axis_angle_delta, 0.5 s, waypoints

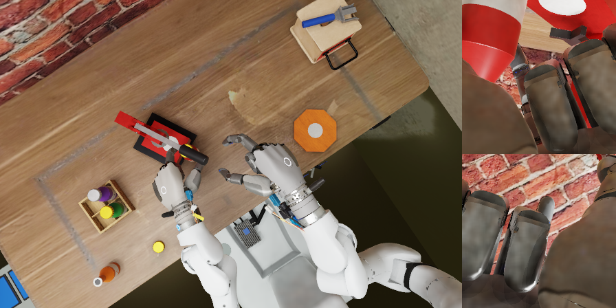R 485 -28 312, 55 59 -60, -75 66 -3, 47, tips -70 -133 233, -67 -191 234, -33 -144 134, -12 -146 130, 7 -153 122. L 561 46 125, 33 -56 -76, 86 52 -1, 41, tips -58 138 219, -58 192 221, -24 149 122, -4 151 119, 16 156 110. Camera 450 -7 979, 6 -5 -100, -55 -83 1

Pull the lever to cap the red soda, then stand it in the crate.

right position: -0.1 2.6 1.7; rotation: 0.79 -0.21 -0.57 8.5; gripper: 5.0; thumb: 0.0 0.0 0.0; index: 0.0 0.0 0.0
left position: 2.0 1.7 -0.3; rotation: 0.57 -0.31 0.76 0.5; gripper: 2.9; thumb: 0.0 0.0 0.0; index: 0.0 0.1 0.0
